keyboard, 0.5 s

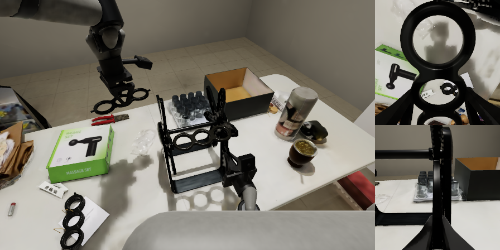R 133 520 361, -27 0 96, 96 0 27, 9. L -203 349 455, -1 100 -2, 58 -1 -82, 55. Base. Camera 679, 0 72 70, 100 0 0

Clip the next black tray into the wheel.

R> x9 L> d120 r31 w55 e13 l1 x41
